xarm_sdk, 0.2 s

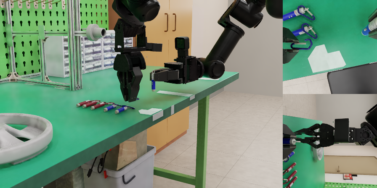R 410 58 98, 19 98 0, 98 -19 -1, 13. L 418 202 50, -1 0 -100, -97 24 1, 13. Camera -173 1087 297, 51 -83 -22, -85 -53 0
right.set_servo_cartesian([409.7, 58.4, 98.1, -116.7, -89.6, 15.7])
right.set_gripper_position(99)
left.set_servo_cartesian([418.4, 202.3, 50.4, 179.4, -0.1, -103.7])
left.set_gripper_position(100)

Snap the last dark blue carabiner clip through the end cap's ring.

right.set_servo_cartesian([409.7, 58.4, 98.1, -127.7, -89.6, 26.8])
right.set_gripper_position(0)
left.set_servo_cartesian([420.9, 198.1, 55.3, 179.8, 0.1, -124.7])
left.set_gripper_position(0)
